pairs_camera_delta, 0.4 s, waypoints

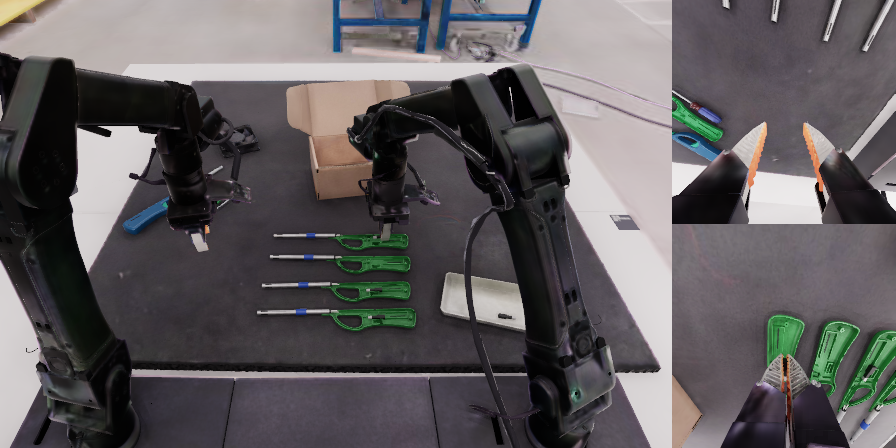R 94 17 839, 2 75 66, 6 66 -75, 5. L -230 17 747, 0 73 68, 18 67 -72, 40. Camera 623, -1 -73 -69

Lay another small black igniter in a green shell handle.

R: position x=-11 y=-1 z=+4 rotation rx=+0.7 ry=-0.3 rz=+0.6 grip=-5 | L: position x=+1 y=+0 z=+0 rotation rx=-0.2 ry=+0.3 rz=+0.0 grip=+1
